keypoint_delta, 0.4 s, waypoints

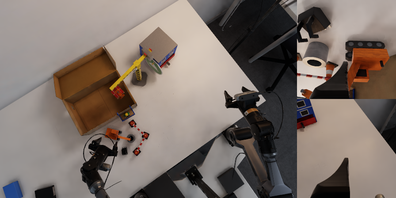R 400 871 177, -14 61 78, 98 -5 22, 77. L -208 1016 -62, 16 86 48, -96 3 26, 79. Camera 1088, 0 99 16, 100 0 0

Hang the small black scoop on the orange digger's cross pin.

R500500500504500501496501498 L535462464492473531455534471
